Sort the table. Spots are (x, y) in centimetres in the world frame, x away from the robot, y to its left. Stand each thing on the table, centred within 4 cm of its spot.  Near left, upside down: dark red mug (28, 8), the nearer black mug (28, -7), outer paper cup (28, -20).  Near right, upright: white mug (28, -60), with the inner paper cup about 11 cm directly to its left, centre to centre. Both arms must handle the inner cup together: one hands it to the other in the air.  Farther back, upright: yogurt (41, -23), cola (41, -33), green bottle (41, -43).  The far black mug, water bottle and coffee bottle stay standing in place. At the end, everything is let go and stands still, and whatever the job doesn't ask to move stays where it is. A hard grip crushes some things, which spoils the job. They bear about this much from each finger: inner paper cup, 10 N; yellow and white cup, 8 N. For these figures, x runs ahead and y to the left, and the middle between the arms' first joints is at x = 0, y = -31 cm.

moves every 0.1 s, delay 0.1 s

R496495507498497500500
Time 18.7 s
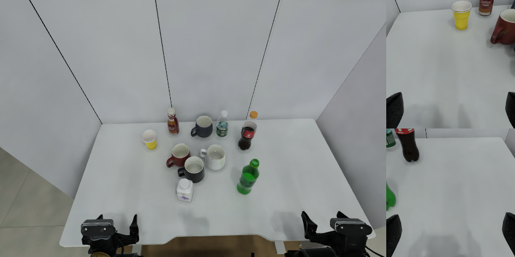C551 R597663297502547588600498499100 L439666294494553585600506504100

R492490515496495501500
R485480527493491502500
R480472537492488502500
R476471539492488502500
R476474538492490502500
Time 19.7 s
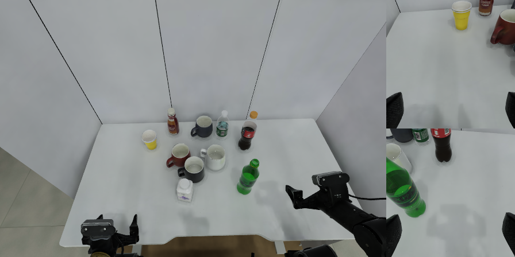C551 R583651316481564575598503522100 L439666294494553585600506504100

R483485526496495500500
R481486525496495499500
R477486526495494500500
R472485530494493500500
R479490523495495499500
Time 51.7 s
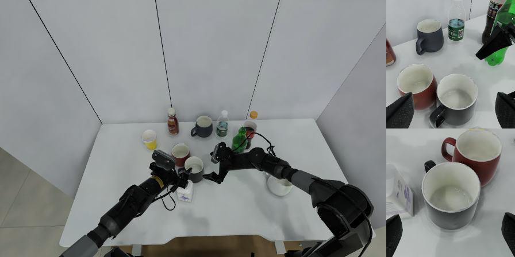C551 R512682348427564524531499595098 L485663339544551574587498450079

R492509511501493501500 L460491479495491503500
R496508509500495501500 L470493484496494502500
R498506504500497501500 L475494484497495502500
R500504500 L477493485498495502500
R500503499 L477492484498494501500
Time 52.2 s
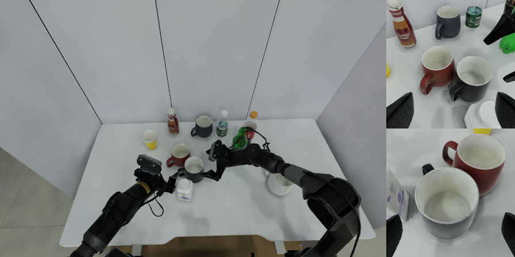C551 R509683351425563520524498597098 L473661332535557575591499458079

R500504499 L479493486498495501500
R501504499 L485493490499496501500
R501504499 L487493492500497501500
R501504499 L489492493500497500500
R501504499 L489491493
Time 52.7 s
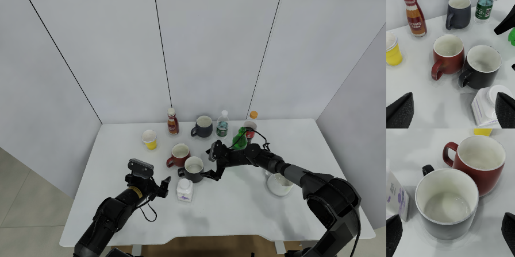C551 R509683351425563520524497597098 L466661328529560574593500463079

R501504499 L491491493501497500500
R500504499 L492490493
R500504499 L491490493501497499500
R500503499 L492490494
R500503499 L495491495
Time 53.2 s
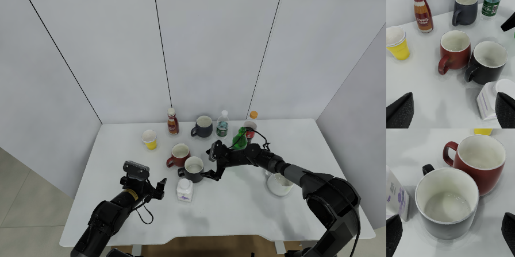C551 R509684351425563520524498597098 L463660326526562574594501466079

R500503499 L497491497
R500503499 L499491497
R500503499 L499491498
R500503499 L499491498
R500502499 L498491498
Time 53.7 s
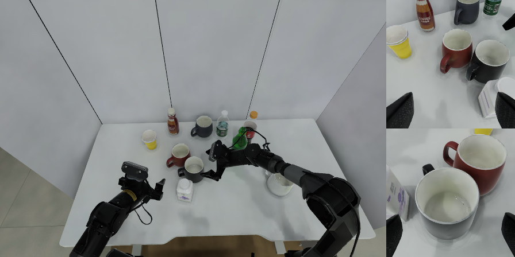C551 R509684351425563520524498597098 L462660326525562574594501467079

L499491498
L499491498
L499491497
L499491498
L499491498
L499491498
L499491498
R495506500 L499491498
R489510500499499500500 L500491498
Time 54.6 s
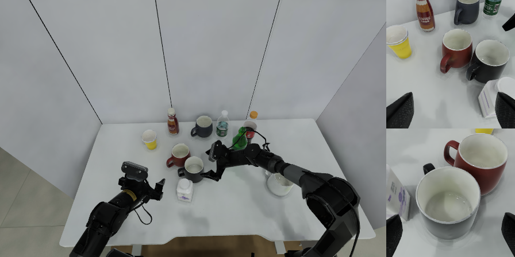C551 R509684351425563519524499597098 L462660326526562574594501467079

R482515502 L499491498
R478516503 L499493498
R479513503 L499494498
R481511504 L500494498
R484508504 L500494498
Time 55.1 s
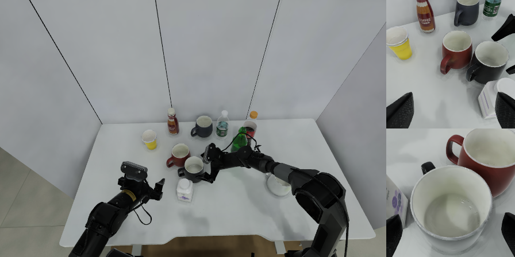C551 R503691352425564517523501597098 L462659325526561575594501467079

R486506504 L499495499
R489505503 L499494499
R490503502 L499494499
R491503502 L500494499
R490503502 L500495499
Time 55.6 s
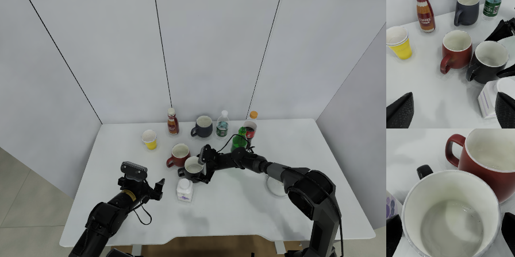C551 R499694353425564517523501597098 L462659325526561575594501467079

R490503502 L500494499
R492502502 L499494499
R495500501 L499495499
R496498501 L499495499
R497498500501500500478 L500495499
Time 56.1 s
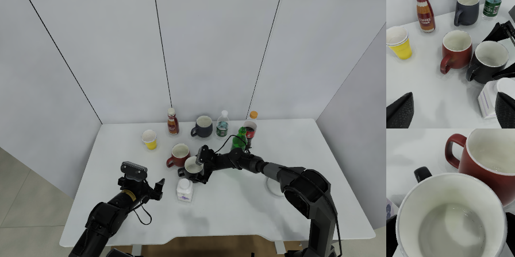C551 R497696353425564517523501597098 L462659325526561575594501467079

R497498500501500500478 L500494499
R497498500501500500488 L499494499
R497498500501500500489 L499495499
R497498500501500500489 L499495499
R497498500501500500489 L500495499
R497498500 L500495499
R497498500 L500495499
R498498500 L499494499
R498499500 L499494499
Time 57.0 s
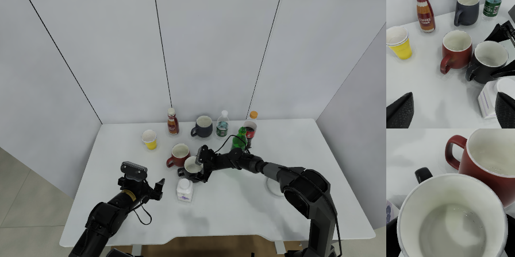C551 R497696353425564517523501597088 L462659325526561575594501467079

L499495499
L500495499
L500495499
L500495499
L499494499
L499494499
L499495499
L499495499
L499495499
R501492499 L500495499
R502484498 L500495499
R503470495 L500495498
R505457494 L500495499
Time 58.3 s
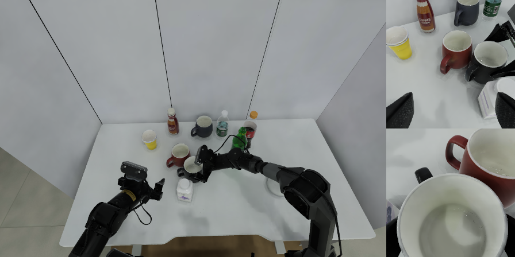C551 R497695353426565517523501597088 L462659325526561575594501467079

R503459495 L499495499
R507454497498502504490 L499495499
R513453498495506505490 L499495499
R515455499494507505490 L500495499
R517457501491510507490 L500495499
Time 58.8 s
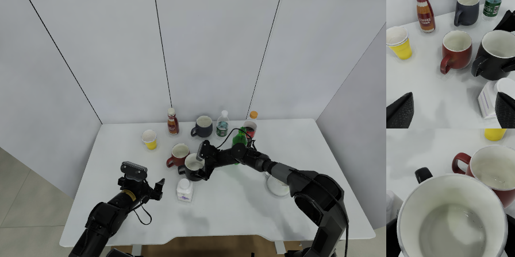C551 R499683350426565516525505597088 L462659325526561575594501467079

R518460503488513509490 L500495499
R517464501485516511490 L499495499
R516467498483517511490 L499495499
R515471494482517511490 L499495499
R515474492481516512490 L500495499
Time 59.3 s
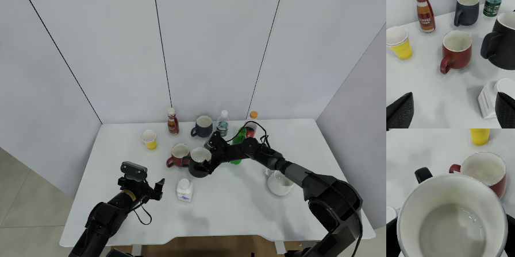C551 R504672350423561518541525588088 L462659325526561575594501467079

R514476490481516512490 L500495499
R514478490481516512490 L499495499
R513479489481516512490 L499495499
R512480488481516512490 L500495499
R511481487481516511490 L505496498500500496520
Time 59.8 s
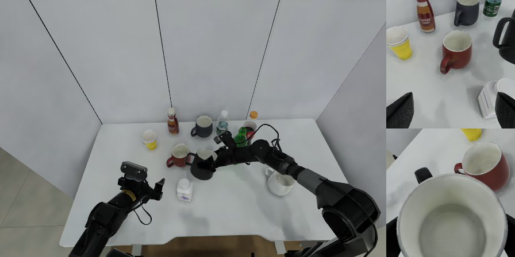C551 R509667346420557519553551568088 L462659325526561575594501467079

R511481487481516511490 L510497497500500493520
R510482488481516511490 L518498495500500487510
R510482487481516512490 L524500494500501482500
R510483488481516512490 L529502494500501478500
R510484489481517512490 L533502493500502476500
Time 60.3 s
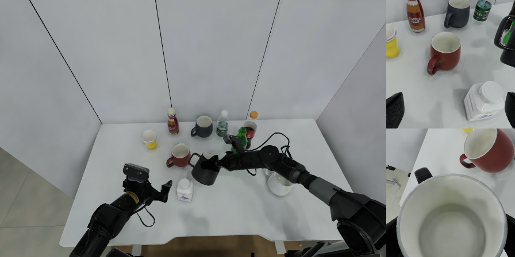C551 R512663340418553520557572540088 L468661324534559574593489466098

R511484489481517511490 L535500492500501473500
R512485489481517511490 L535499492500501473500
R513485490481516512490 L533498491499502472500
R514486490481516512490 L532497491499502473500
R515487490481515512490 L531496490499502473500
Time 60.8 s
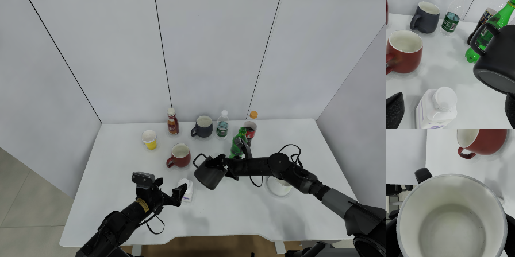C551 R516661335417550524553585507088 L482663321554545572583458464098

R517487491480516512490 L530495489498502472500
R518489491480516512490 L529496489497502473500
R518490489480515512490 L528496489496502474500
R516493488480515512490 L527495489495502474500
R514494486480514512490 L526494489494502474500
